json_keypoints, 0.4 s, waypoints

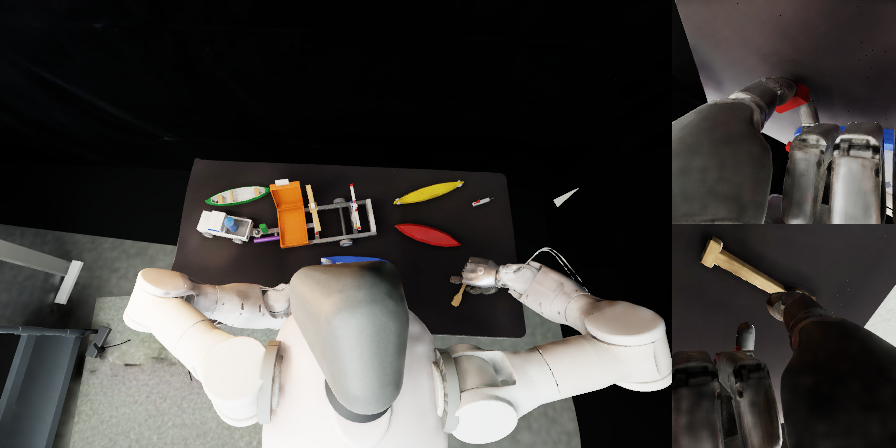R 272 -363 41, -3 -1 -100, -58 -82 3, 24, tips -42 -81 193, -39 -114 197, -20 -80 98, 0 -81 92, 18 -88 81. L 227 57 15, -13 -49 -86, 96 -28 2, 11, tips -38 86 187, -37 110 193, -16 79 100, 3 80 94, 21 85 83. Camera 67 45 1156, 34 1 -94, 4 -100 0
{"right": {"points": [276.2, -362.5, 161.3, 284.8, -345.5, 40.8, 259.4, -381.4, 41.9], "thumb": [-42.4, -81.0, 192.7], "index": [-38.7, -114.5, 196.5], "middle": [-20.5, -79.6, 98.2], "ring": [-0.2, -80.7, 92.5], "little": [18.2, -88.2, 80.8]}, "left": {"points": [241.9, 115.9, 118.3, 241.7, 52.7, 15.2, 212.0, 61.5, 14.5], "thumb": [-37.8, 86.0, 187.2], "index": [-37.0, 110.4, 192.7], "middle": [-16.1, 79.3, 100.4], "ring": [3.0, 79.5, 93.8], "little": [21.4, 84.9, 82.7]}}

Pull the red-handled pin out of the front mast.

{"right": {"points": [276.2, -362.6, 161.1, 284.5, -346.1, 40.6, 259.7, -381.1, 41.7], "thumb": [-42.5, -81.0, 192.7], "index": [-38.7, -114.6, 196.5]}, "left": {"points": [242.4, 116.2, 116.3, 250.5, 49.5, 13.8, 202.6, 63.9, 12.8], "thumb": [-41.6, 78.9, 190.3], "index": [-39.3, 117.2, 195.5]}}
